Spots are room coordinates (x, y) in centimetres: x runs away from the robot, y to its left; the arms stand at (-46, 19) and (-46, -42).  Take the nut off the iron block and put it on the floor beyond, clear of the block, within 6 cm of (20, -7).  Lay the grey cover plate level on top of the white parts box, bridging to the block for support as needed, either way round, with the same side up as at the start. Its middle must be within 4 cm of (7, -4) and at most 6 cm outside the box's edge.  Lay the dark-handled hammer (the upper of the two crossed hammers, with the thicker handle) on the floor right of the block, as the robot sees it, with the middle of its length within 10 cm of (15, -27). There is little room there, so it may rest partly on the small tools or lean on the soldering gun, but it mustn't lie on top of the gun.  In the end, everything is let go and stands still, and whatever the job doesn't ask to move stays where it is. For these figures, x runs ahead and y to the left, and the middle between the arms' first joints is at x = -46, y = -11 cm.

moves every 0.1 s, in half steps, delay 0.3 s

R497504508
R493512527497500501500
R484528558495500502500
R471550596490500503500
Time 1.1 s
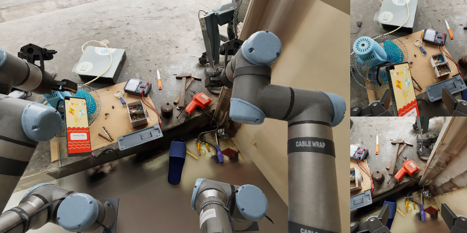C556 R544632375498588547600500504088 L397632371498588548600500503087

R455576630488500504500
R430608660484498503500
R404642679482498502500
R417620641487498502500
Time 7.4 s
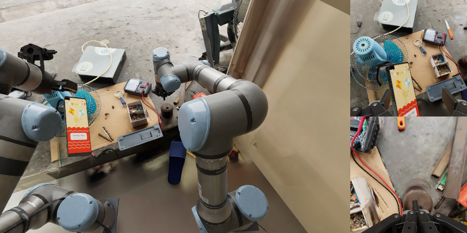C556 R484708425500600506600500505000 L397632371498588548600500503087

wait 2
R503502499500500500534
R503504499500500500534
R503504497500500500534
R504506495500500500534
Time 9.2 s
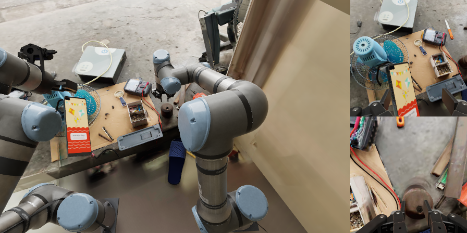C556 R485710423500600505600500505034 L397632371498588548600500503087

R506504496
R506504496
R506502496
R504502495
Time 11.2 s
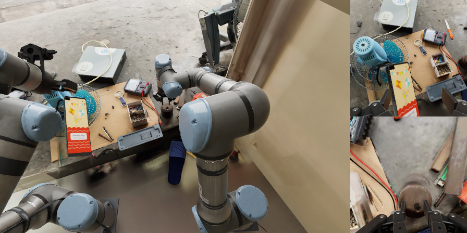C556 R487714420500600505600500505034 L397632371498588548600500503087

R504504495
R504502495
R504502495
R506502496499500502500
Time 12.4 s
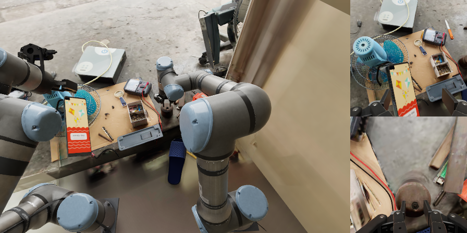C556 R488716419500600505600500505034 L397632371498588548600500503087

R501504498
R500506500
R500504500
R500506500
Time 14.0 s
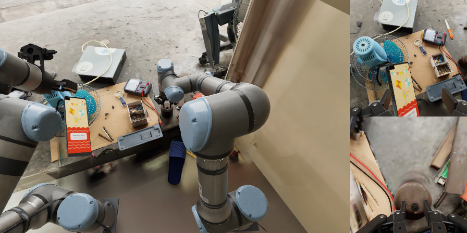C556 R488718418499600505600500505034 L397632371498588548600500503087

R501508498
R500510500
R500510500
R500510500
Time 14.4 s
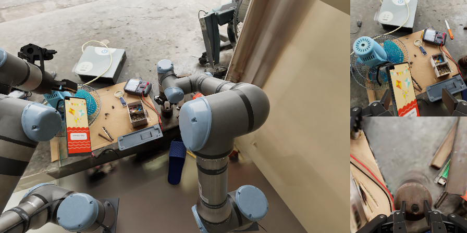C556 R488719418499600505600500505034 L397632371498588548600500503087

R501510498
R501508498
R500500500
hold
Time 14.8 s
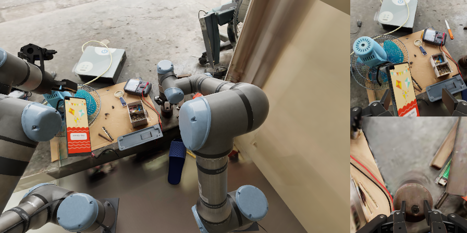C556 R488720419499600506600500505034 L397632371498588548600500503087

R500498500
R500496500
hold
R499496502
R499496502
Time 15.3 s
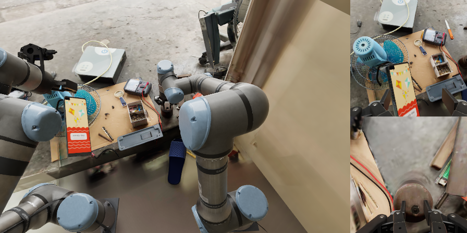C556 R488720418499600505600500505034 L397632371498588548600500503087

R500496500502500501466
R500496500502500501466
R500498500502500501466
hold
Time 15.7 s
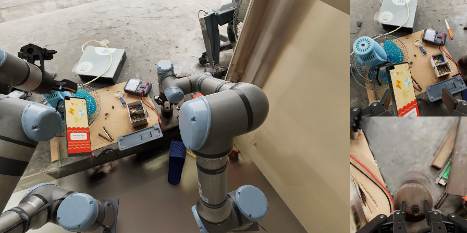C556 R488720419499600505600500505034 L397632371498588548600500503087

R500498500500500500477
R500500500500500500487
R500500500500500500487
R500500500500500500487
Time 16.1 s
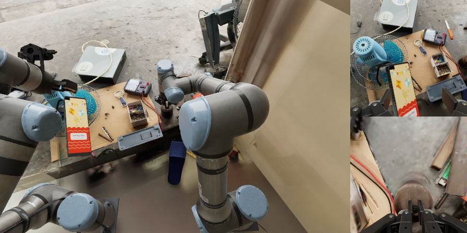C556 R488719419499600506600501505013 L397632371498588548600500503087

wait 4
R494480513
R485460526
R475440540
R468428548
R474444540
R480462527
R488478515
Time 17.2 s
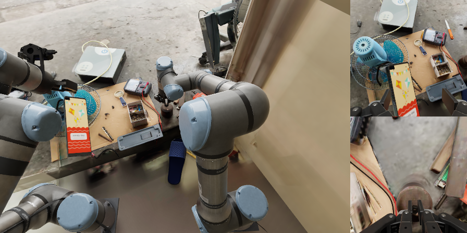C556 R486714422499600506600501505013 L397632371498588548600500503087

R493490508
R497496503
hold
hold
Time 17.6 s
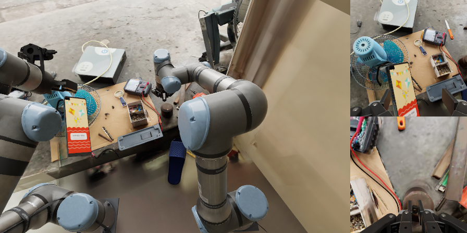C556 R484709425499600506600501505013 L397632371498588548600500503087

hold
hold
R488524523
R456574573
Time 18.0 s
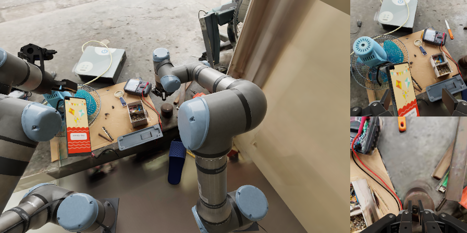C556 R484709425499600506600501505013 L397632371498588548600500503087

R425628618498500499490
R418646626
R436620600
R456584565
R477546535
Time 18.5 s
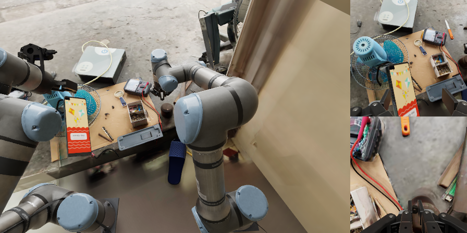C556 R478719435499600505600500505013 L397632371498588548600500503087

R488522517
R495510509
R498504506
hold
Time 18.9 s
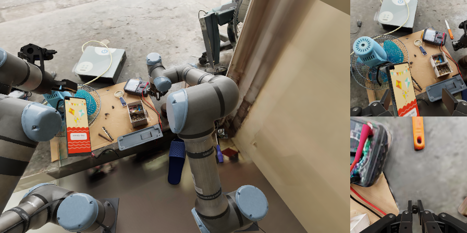C556 R473729442500600505600500505013 L397632371498588548600500503087

hold
hold
hold
hold
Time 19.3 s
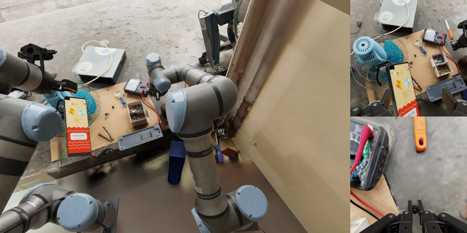C556 R473729443500600505600500505013 L397632371498588548600500503087

R501510496
R501522496
R501524496
R501524496
R501522496
R501518496
R501514496
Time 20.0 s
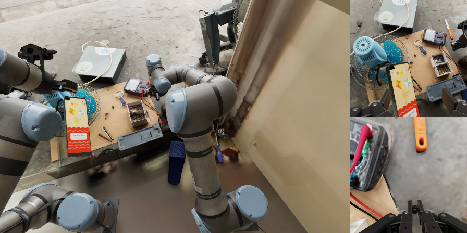C556 R473731443499600505600500505013 L397632371498588548600500503087

R501510498499500497517
R501508498499500497517
R501506498499500497517
R501502498500500500517
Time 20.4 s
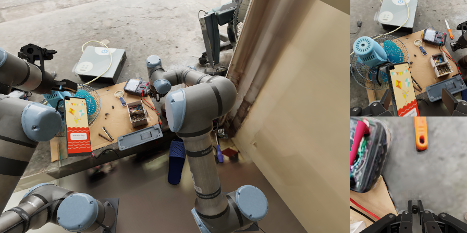C556 R473733443499600505600500505013 L397632371498588548600500503087

R500500500500500500514
hold
hold
hold
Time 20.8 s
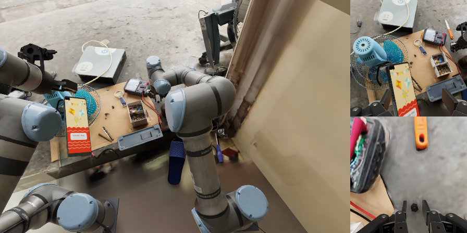C556 R473733442500600505600499505030 L397632371498588548600500503087

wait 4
R501466496500500500505
R500430494500500500505
R508412501510502495522
R515402512520502492522
R522404522528504486519
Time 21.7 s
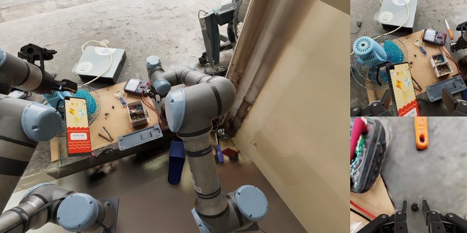C556 R473732442500600505600500505030 L397632371498588548600500503087

R525408526533504484517
R520432522527504488507
R514452515520504492500
R507472509512502496500
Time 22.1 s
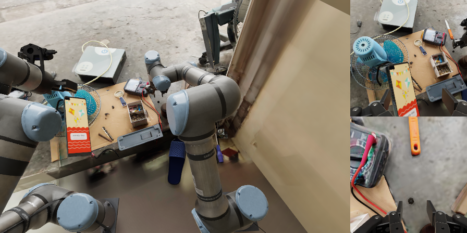C556 R475720444504599513600496503052 L397632371498588548600500503087

R505484504507502498500
R502492501
R500494500
hold
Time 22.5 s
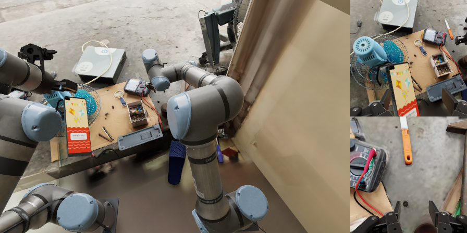C556 R477715446507598520600492502052 L397632371498588548600500503087

hold
hold
hold
hold
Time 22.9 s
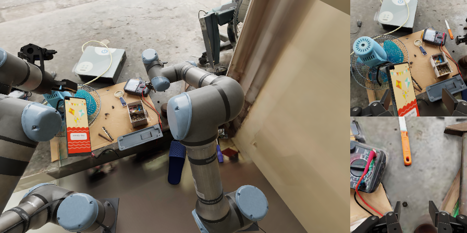C556 R477714446508597522600492501052 L397632371498588548600500503087

R518506527503500497500
R566516591518502491500
R632524669534506482500
R697532727547512474500
R672528693541510478500
R691524687543514475500
R663518645535512478500
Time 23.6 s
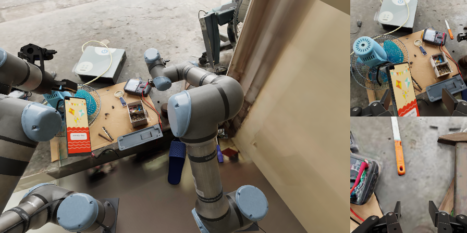C556 R486716458512595530599488499052 L397632371498588548600500503087

R623514604525510483500
R581510566515506488500
R545506535508504494500
R523506519
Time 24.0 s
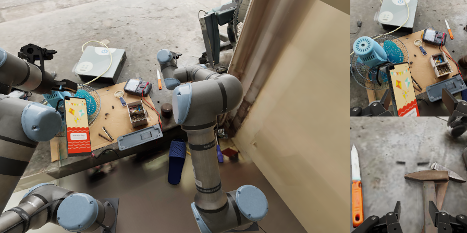C556 R507718479523587545597479491052 L397632371498588548600500503087

R512504508
R507504505
R503504503
hold
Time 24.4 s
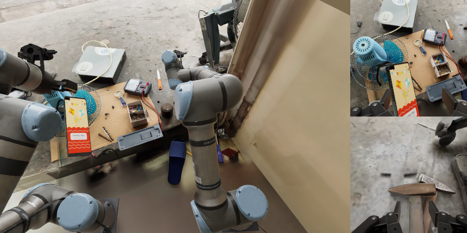C556 R512719484526584547597477489052 L397632371498588548600500503087

hold
hold
hold
hold
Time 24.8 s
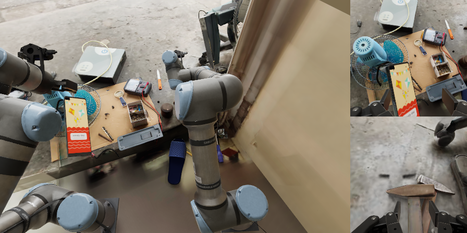C556 R513719484526584547597477488052 L397632371498588548600500503087

R501510498
R505522498
R507534498
R510544497
R511548498498500499500
R510544497
R508534496
R505528498
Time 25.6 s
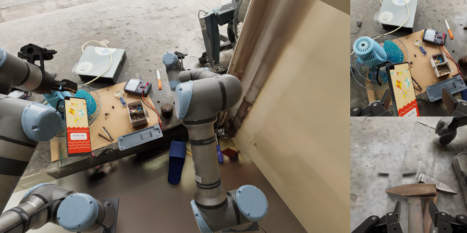C556 R514723484526584547597477489052 L397632371498588548600500503087

R505520498
R503514497
R503510497500500500460
R501506498500500500460
